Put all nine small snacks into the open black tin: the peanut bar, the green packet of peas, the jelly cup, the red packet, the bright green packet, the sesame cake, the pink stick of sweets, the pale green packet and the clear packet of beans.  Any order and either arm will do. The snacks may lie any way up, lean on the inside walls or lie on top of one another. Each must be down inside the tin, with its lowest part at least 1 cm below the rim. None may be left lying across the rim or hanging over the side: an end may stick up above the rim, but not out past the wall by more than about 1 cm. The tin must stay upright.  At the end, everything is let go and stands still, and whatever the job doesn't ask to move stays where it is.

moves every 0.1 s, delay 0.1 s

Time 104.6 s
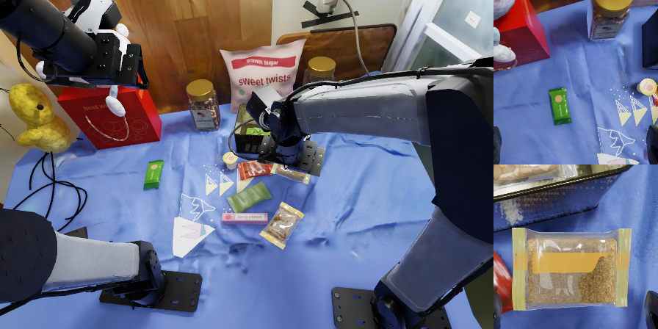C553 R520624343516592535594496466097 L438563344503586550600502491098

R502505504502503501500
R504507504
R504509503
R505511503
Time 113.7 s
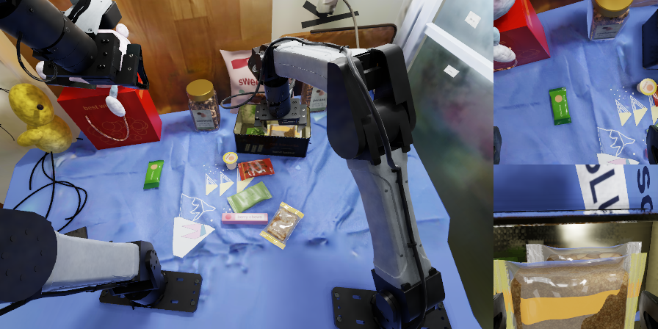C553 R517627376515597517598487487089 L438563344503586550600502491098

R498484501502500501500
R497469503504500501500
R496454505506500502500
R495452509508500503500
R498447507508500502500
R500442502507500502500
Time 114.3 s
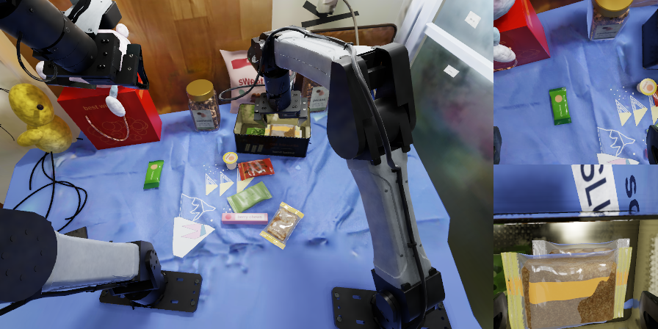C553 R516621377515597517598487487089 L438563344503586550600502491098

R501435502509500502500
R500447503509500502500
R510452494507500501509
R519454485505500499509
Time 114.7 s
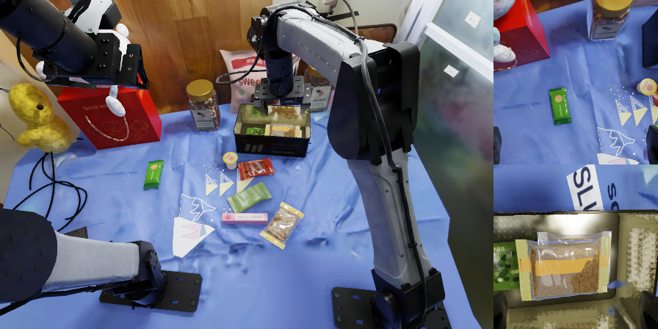C553 R517610376514597518598488487091 L438563344503586550600502491098

R521456481504500499505
R528460478505500499500 L497511499499499500471
R534467476506500499500 L495521497497498500471
R533472477506500499500 L494526495496498500487
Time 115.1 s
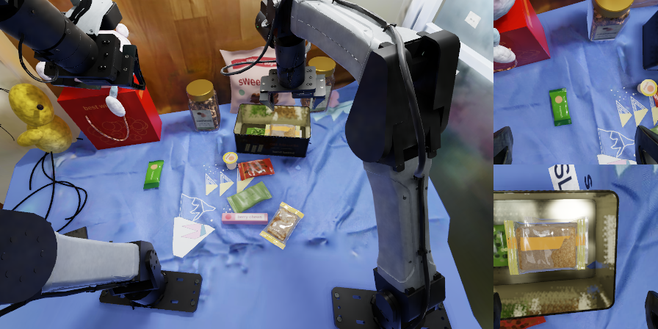C553 R523601370514597520598488486097 L437564345503587550600501491076

R533473477506499499500 L492531496495497500500
R533476475506499499500 L491536497494496500500
R534479473505499498500 L490539496493496500500
R533478473505499498500 L489541497493496500500
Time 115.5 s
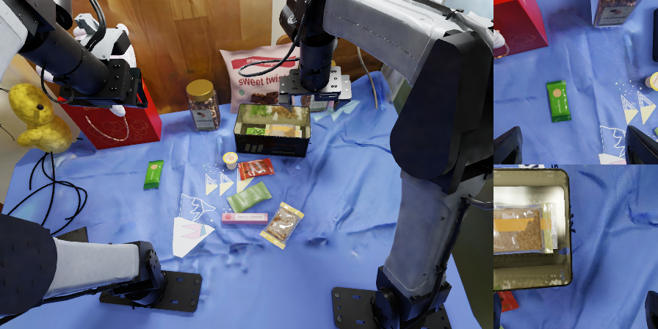C553 R533597362515596523598488486097 L436575344503589545600500493070

R532479475505499499500 L489541497493496500500
R532480475505499499500 L490543497491496500500
R524483481505499499500 L491534497493497500500
R523483480505498499500 L491536498492496500500
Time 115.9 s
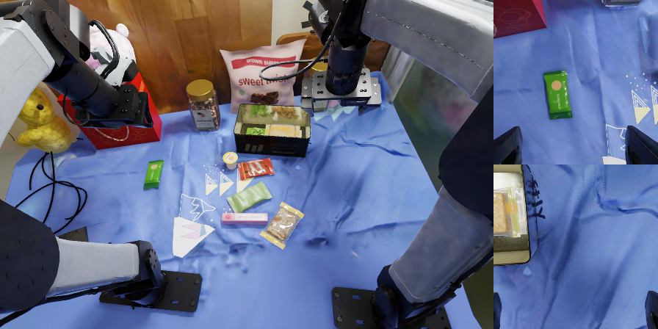C553 R543593354516596525598488485097 L434588344503592538600498496070

R526484477504498499500 L490540497492496500500
R531483473504499499500 L489547496490495500500
R522484481504498500500 L490536495492496500500
R521485480504497500500 L490534495493496501500
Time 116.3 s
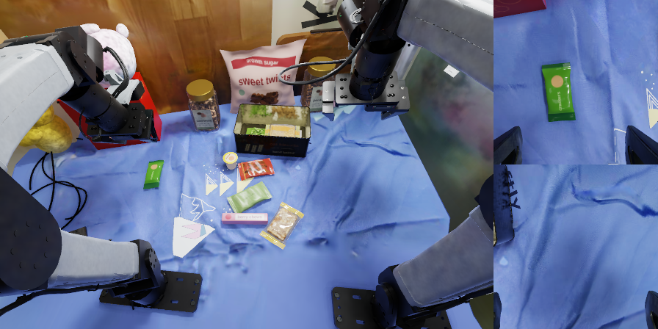C553 R552590348517595527598487484097 L432600344503595531600497499070

R523487476503497501500 L490536496493495501500
R528486472504498501500 L489543495491495501500
R528484471505497501500 L490545495491495501500
R528485470504497500500 L490542496492495501500
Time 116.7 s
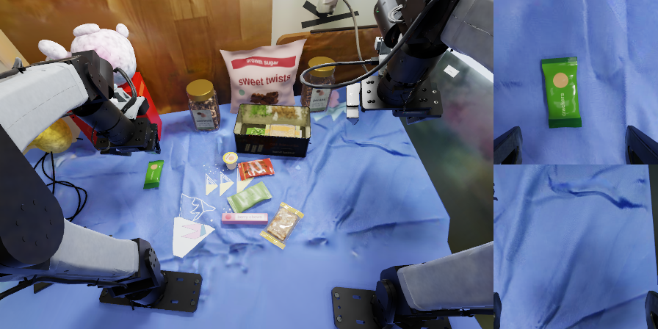C553 R562587341517594530598487483097 L430611344502596526600498502070

R526487470503496500500 L491539495492494501500
R525487470502496500500 L492534496494495501500
R523488471502495501500 L494527497496496501500
R519490475502495501500 L495522497497497501500
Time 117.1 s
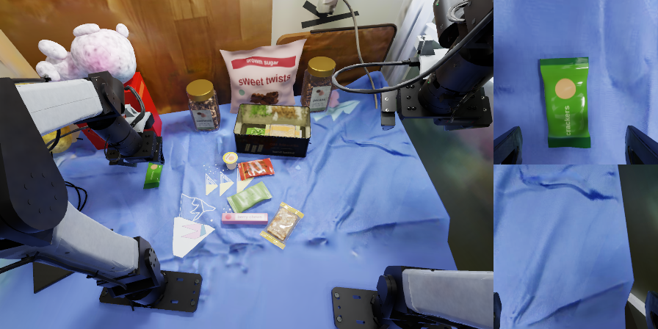C553 R573583332519593533597487481097 L428622345501598522600498504070

R514492479502494501500 L496518497497497501500
R509494483501494501500 L497514495497497500500
R506495485501495501500 L497510495497498500500
R504495487501496501500 L497507495497498500500
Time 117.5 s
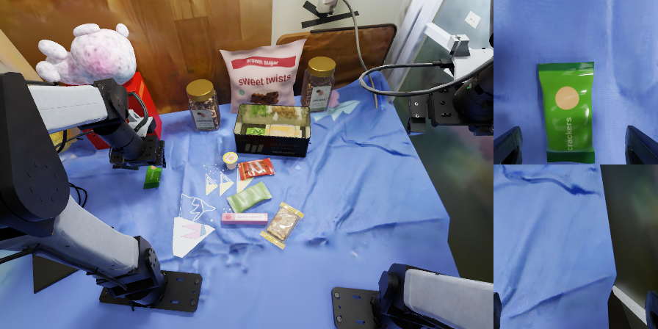C553 R580581327518592535598487482097 L428626345500598521600499505070

R502495489501496501500 L497506495498498500500
R501495490502497502500 L497506496498498500500
R501496490502497502500 L497506496
R501495490502498501500 L497506496
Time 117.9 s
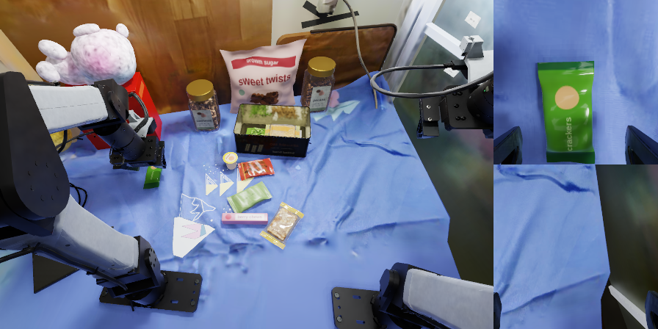C553 R583580324518592536598487483097 L428626345500598521600499505070

R500496490501497501500 L497505496
R498497492 L497506496
R496497494 L498505496
R495497495 L498505496
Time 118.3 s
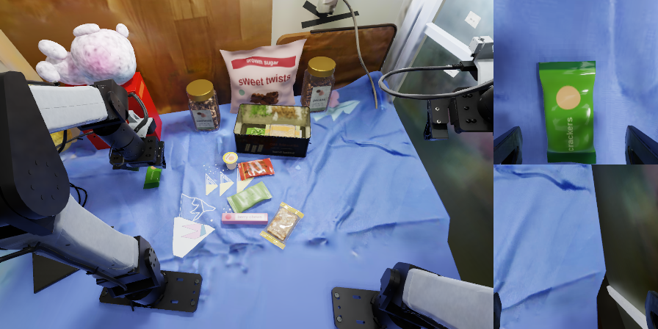C553 R584579323518592536598487484097 L428626345500598521600499505070

R495497495 L498504496
R496497495 L498504496
R496497495 L498504496
R495497495 L498504496
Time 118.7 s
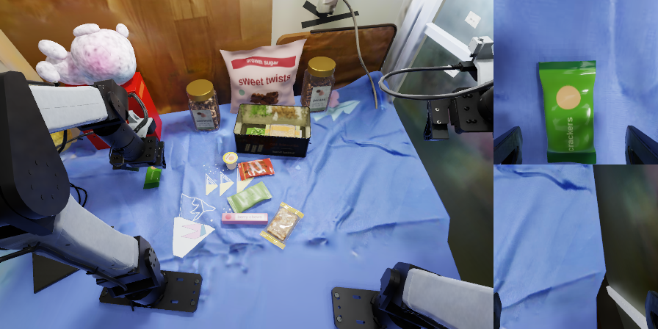C553 R584579323517592536598487485097 L428626345500598521600499505070

R495497496 L498504496
R495497496 L499503498
R495497496 L499502499
R495497496 L499502499
